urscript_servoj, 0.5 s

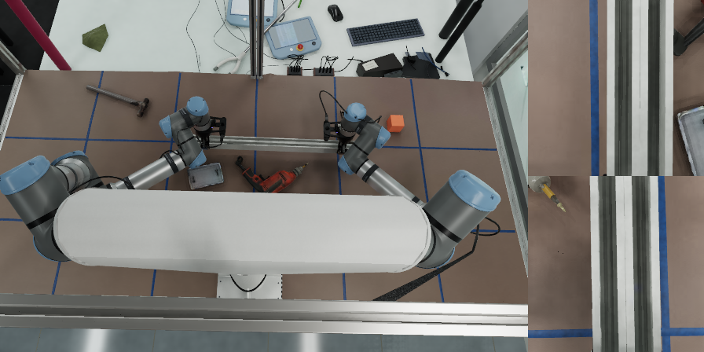R joints 53 -69 93 -82 124 -41, 551 -389 88, 0 0 -100, 100 -2 0, 43. L joints -45 -129 -85 -93 -120 35, 562 209 87, 0 0 -100, -100 2 0, 44. Camera -187 -30 1598, 36 -1 -93, 1 -100 2
servoj([0.9336, -1.2073, 1.6270, -1.4389, 2.1645, -0.7210]) # right
rq_move(129) # right
servoj([-0.7895, -2.2568, -1.4758, -1.6299, -2.0979, 0.6131]) # left
rq_move(128) # left

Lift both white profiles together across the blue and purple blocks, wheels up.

servoj([0.9198, -1.2525, 1.7474, -1.5035, 2.1562, -0.7045]) # right
rq_move(244) # right
servoj([-0.7818, -2.2024, -1.6075, -1.5583, -2.0925, 0.6042]) # left
rq_move(245) # left
